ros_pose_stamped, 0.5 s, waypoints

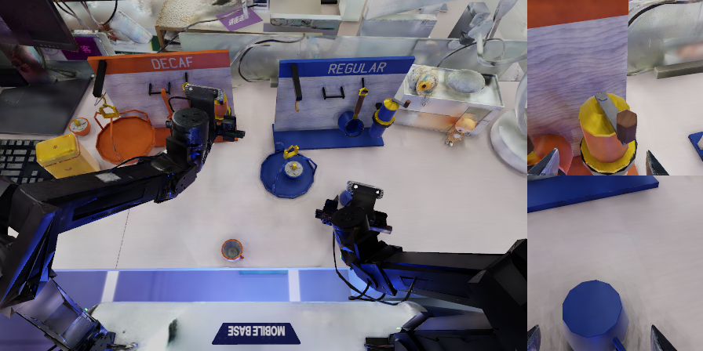R 308 -230 31, 84 -20 -50, -23 -97 0, 65. L 474 100 157, 93 -14 -33, -15 -99 -1, 55. Camera 0 -5 716, 48 -2 -88, 1 -100 2
right_pose: {position: {x: 0.3077, y: -0.2304, z: 0.0308}, orientation: {x: 0.860, y: -0.103, z: 0.496, w: 0.057}}
right_gripper: {position: 0.0654}
left_pose: {position: {x: 0.4742, y: 0.0995, z: 0.1567}, orientation: {x: 0.814, y: -0.066, z: 0.576, w: 0.039}}
left_gripper: {position: 0.0547}

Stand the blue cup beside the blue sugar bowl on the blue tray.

right_pose: {position: {x: 0.3284, y: -0.2349, z: 0.0139}, orientation: {x: 0.862, y: -0.095, z: 0.494, w: 0.057}}
right_gripper: {position: 0.0657}
left_pose: {position: {x: 0.4743, y: 0.0995, z: 0.1566}, orientation: {x: 0.814, y: -0.066, z: 0.576, w: 0.039}}
left_gripper: {position: 0.0556}
